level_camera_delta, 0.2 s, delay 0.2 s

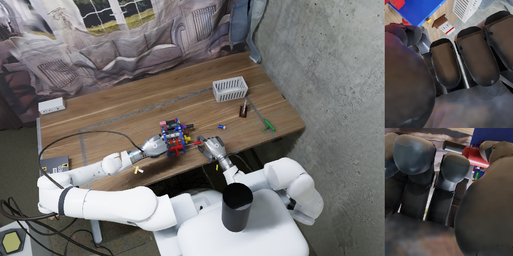R 33 1169 679, -54 62 57, -4 66 -75, 12, tips -44 -155 228, -44 -177 229, -8 -128 156, 13 -124 144, 20 -139 139. L -108 1085 607, 30 78 54, 65 -58 49, 0, tips -43 167 216, -45 171 217, -16 144 139, 0 148 130, 17 150 127. Camera 1238, 0 83 55, 100 0 0

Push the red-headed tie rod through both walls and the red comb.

R500500500500500500488t499501500i500500500m500500500 L485505502489486468500r500500500l500500500
